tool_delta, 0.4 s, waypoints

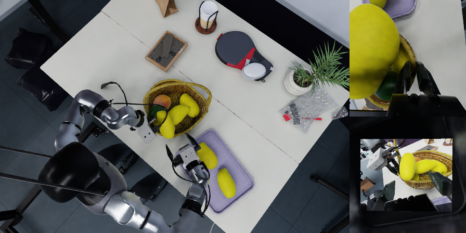R 8 940 167, -49 26 83, 86 -2 51, 81. L -90 1000 229, 44 89 -8, -78 33 -54, 11. Camera 1075, 0 96 27, 100 0 0

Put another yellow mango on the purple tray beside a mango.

R505497582500506505501 L500500500500500500489
